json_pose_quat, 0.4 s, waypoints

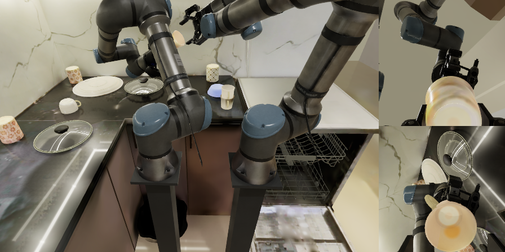R 431 100 368, 28 79 -54, -56 -32 -76, 87. L 450 148 331, -28 -79 55, 60 -59 -54, 62. Camera -560 5 579, 82 7 -57, 7 -100 -3
{"right": {"position": [0.431, 0.100, 0.368], "rotation": [0.477, -0.812, 0.334, 0.021], "gripper": 0.087}, "left": {"position": [0.450, 0.148, 0.331], "rotation": [0.231, 0.269, 0.390, -0.850], "gripper": 0.062}}

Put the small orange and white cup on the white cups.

{"right": {"position": [0.445, 0.133, 0.340], "rotation": [0.482, -0.825, 0.296, 0.003], "gripper": 0.088}, "left": {"rotation": [0.231, 0.268, 0.390, -0.850], "gripper": 0.023}}
